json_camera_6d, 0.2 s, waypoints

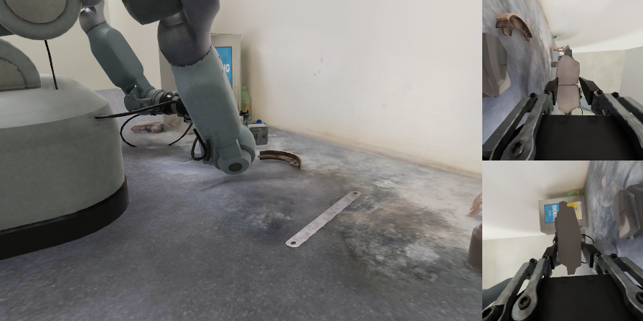R -78 -122 1052, -21 -33 92, 0 94 33, 46. L -69 -135 1078, 79 19 -59, -4 -94 -35, 40. Camera 382, -1 -94 -33
{"right": {"position": [-0.078, -0.122, 1.052], "rotation": [0.977, -0.067, 0.202, -0.004, 0.943, 0.332], "gripper": 0.046}, "left": {"position": [-0.069, -0.135, 1.078], "rotation": [0.615, -0.296, 0.731, -0.035, -0.936, -0.350], "gripper": 0.040}}

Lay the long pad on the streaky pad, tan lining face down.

{"right": {"position": [-0.077, -0.120, 1.052], "rotation": [0.977, -0.070, 0.200, -0.001, 0.943, 0.333], "gripper": 0.002}, "left": {"position": [-0.070, -0.137, 1.078], "rotation": [0.615, -0.297, 0.731, -0.038, -0.936, -0.349], "gripper": 0.066}}
